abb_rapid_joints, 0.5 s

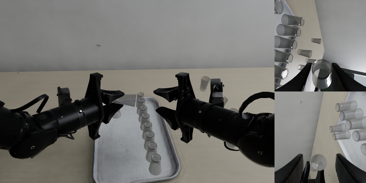R joints 24 101 -28 -20 -50 103, 347 -76 157, 72 63 -29, -26 -14 -96, 45. L joints -32 105 -36 14 -49 -100, 364 35 150, 72 -65 -27, 24 -14 96, 25. Camera 6 -21 462, 78 1 -63, 0 -100 -2
T_ROB_R: MoveAbsJ [23.8,101.2,-28.2,-20.4,-50.0,103.1], vmax, fine, tool0;
T_ROB_R: g_MoveTo 44.5;
T_ROB_L: MoveAbsJ [-32.2,104.9,-36.2,13.8,-49.5,-99.9], vmax, fine, tool0;
T_ROB_L: g_MoveTo 25.3;

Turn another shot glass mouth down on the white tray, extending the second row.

T_ROB_R: MoveAbsJ [8.9,91.4,-23.3,-39.2,-40.6,98.1], vmax, fine, tool0;
T_ROB_R: g_MoveTo 45.3;
T_ROB_L: MoveAbsJ [-28.6,103.7,-39.5,18.8,-38.5,-87.0], vmax, fine, tool0;
T_ROB_L: g_MoveTo 21.3;
